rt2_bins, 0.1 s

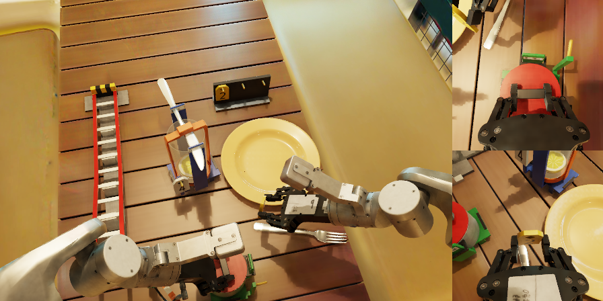R 374 -56 96, 39 69 -61, 87 -50 0, 31. L 278 54 88, 7 -64 -77, -100 -10 -1, 34. Camera 113 78 809, 49 -9 -87, -18 -98 0

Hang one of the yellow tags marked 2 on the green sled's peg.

0 111 129 129 127 128 144 165 128 128 128 128 128 128 255
